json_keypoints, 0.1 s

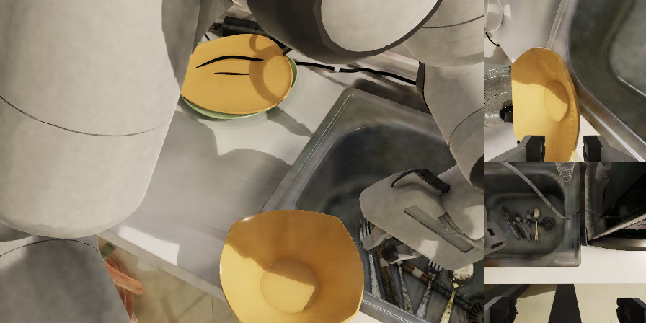R 330 -260 354, 5 1 -100, -2 -100 -1, 78. L 343 45 103, -38 57 -73, 39 -62 -68, 29. Camera -117 7 733, 59 32 -74, 49 -87 1
{"right": {"points": [323.3, -262.0, 473.4, 330.8, -211.4, 354.3, 328.6, -309.3, 352.8]}, "left": {"points": [388.0, -23.0, 190.1, 352.2, 30.2, 85.8, 332.9, 60.5, 119.4]}}

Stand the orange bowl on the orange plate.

{"left": {"points": [396.0, -31.2, 180.9, 361.8, 23.1, 76.3, 341.9, 54.3, 111.5]}}
